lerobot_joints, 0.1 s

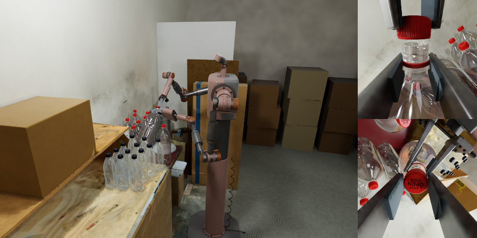R joints 164 -90 -123 -84 62 97 -137, 489 32 490, 27 64 -72, -40 76 52, 30. L joints -92 -89 158 -115 75 54 -20, 497 64 454, 95 -29 9, -15 -71 -69, 25. Camera 79 1767 1026, 13 -93 -34, -99 -14 0
{"right_j1.pos": 164.2, "right_j2.pos": -89.9, "right_j3.pos": -123.5, "right_j4.pos": -83.5, "right_j5.pos": 61.6, "right_j6.pos": 96.5, "right_j7.pos": -136.9, "right_grip.pos": 38, "left_j1.pos": -92.4, "left_j2.pos": -88.7, "left_j3.pos": 158.1, "left_j4.pos": -114.8, "left_j5.pos": 75.1, "left_j6.pos": 53.8, "left_j7.pos": -19.7, "left_grip.pos": 32}

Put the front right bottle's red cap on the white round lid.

{"right_j1.pos": 163.2, "right_j2.pos": -91.0, "right_j3.pos": -122.5, "right_j4.pos": -83.5, "right_j5.pos": 60.3, "right_j6.pos": 97.3, "right_j7.pos": -137.6, "right_grip.pos": 0, "left_j1.pos": -92.4, "left_j2.pos": -88.7, "left_j3.pos": 158.1, "left_j4.pos": -114.8, "left_j5.pos": 75.1, "left_j6.pos": 53.8, "left_j7.pos": -19.7, "left_grip.pos": 29}
